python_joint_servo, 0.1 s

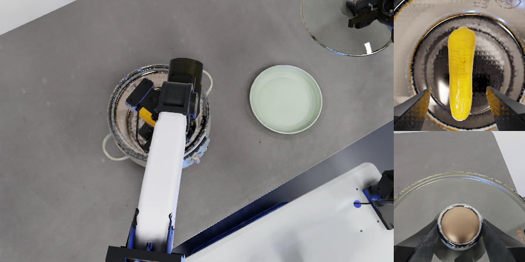R joints -18 83 63 -18 -12 -7, 416 -404 200, 77 -6 -64, -9 -100 -2, 46. L joints -34 118 105 -69 -20 -60, 387 113 124, 26 21 -94, 47 -88 -7, 60. Camera 184 124 809, 21 -10 -97, -45 -89 0
right.servo_j([-0.322, 1.443, 1.108, -0.317, -0.208, -0.127])
right.gripper.move(0.046)
left.servo_j([-0.593, 2.052, 1.828, -1.205, -0.345, -1.048])
left.gripper.move(0.060)

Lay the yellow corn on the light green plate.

right.servo_j([-0.320, 1.428, 1.121, -0.272, -0.217, -0.126])
right.gripper.move(0.000)
left.servo_j([-0.569, 2.074, 1.761, -1.104, -0.348, -1.016])
